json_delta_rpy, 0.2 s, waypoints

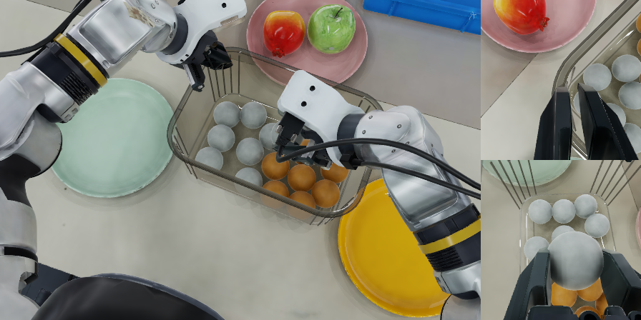R 328 -10 130, 13 69 -71, 99 -15 3, 32. L 414 97 122, 39 -46 -80, -75 -66 1, 7. Camera 68 -43 695, 35 12 -93, 33 -94 0

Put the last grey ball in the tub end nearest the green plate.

{"right": {"position": {"x": -4.1, "y": 21.3, "z": -11.7}, "rotation": {"roll": -0.6, "pitch": 0.5, "yaw": 6.5}, "grip": 0.27}, "left": {"position": {"x": -0.1, "y": -0.2, "z": 0.2}, "rotation": {"roll": 0.0, "pitch": 0.1, "yaw": 0.0}, "grip": 0.00}}
